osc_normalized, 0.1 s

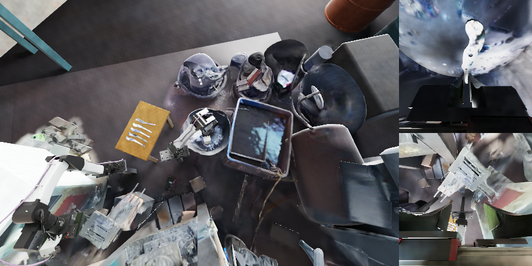R 276 -273 589, 48 -1 -88, -1 -100 0, 87. L -182 511 63, -6 -2 -100, -4 -100 2, 11. Camera 221 358 1477, -26 7 -96, 24 97 1

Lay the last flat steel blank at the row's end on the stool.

[0.000, 0.000, 0.000, 0.000, 0.000, 0.000, -1.00, 0.013, -0.001, 0.143, 0.000, 0.000, 0.000, 1.00]
